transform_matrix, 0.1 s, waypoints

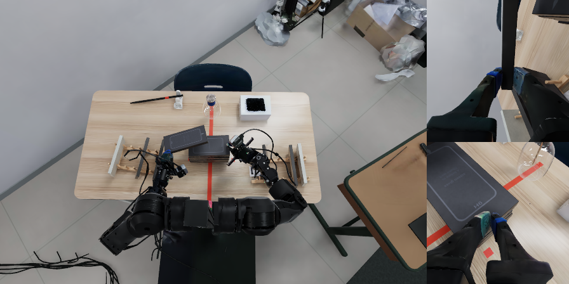R 328 -89 135, 56 62 -55, 74 -67 1, 0. L 269 168 195, 95 -10 -28, -30 -20 -93, 13. Camera -37 -37 1210, 33 1 -94, 1 -100 -1
right matrix: 0.361 0.744 0.562 0.328 0.418 -0.668 0.616 -0.089 0.834 0.012 -0.552 0.135; gripper: 0.000
left matrix: -0.040 -0.296 0.954 0.269 -0.975 -0.199 -0.103 0.168 0.220 -0.934 -0.281 0.195; gripper: 0.013

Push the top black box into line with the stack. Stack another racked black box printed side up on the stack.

right matrix: 0.370 0.747 0.553 0.327 0.423 -0.665 0.615 -0.089 0.827 0.006 -0.562 0.134
left matrix: -0.204 -0.186 0.961 0.281 -0.974 -0.061 -0.218 0.132 0.099 -0.981 -0.168 0.190; gripper: 0.000
